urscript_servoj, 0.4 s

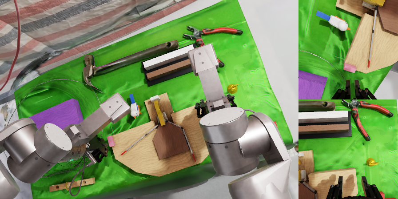R joints -11 -11 -6 -93 0 60 -16, 357 -150 89, 36 -4 -93, -7 -100 2, 39. L joints -54 35 99 -86 -48 60 -10, 341 156 90, 0 -1 -100, -92 -40 1, 9. Camera 278 -105 713, 21 16 -96, -29 -93 -22
servoj([-0.1928, -0.1856, -0.0982, -1.6255, -0.0041, 1.0445, -0.2839]) # right
rq_move(112) # right
servoj([-0.9432, 0.6050, 1.7290, -1.5016, -0.8399, 1.0495, -0.1685]) # left
rq_move(223) # left

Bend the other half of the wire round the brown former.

servoj([0.0738, 0.1436, -0.2172, -1.4620, 1.0725, 1.1937, -1.1290]) # right
rq_move(110) # right
servoj([-1.0746, 0.4062, 1.9663, -1.3993, -0.6601, 0.9086, -0.3714]) # left
rq_move(225) # left
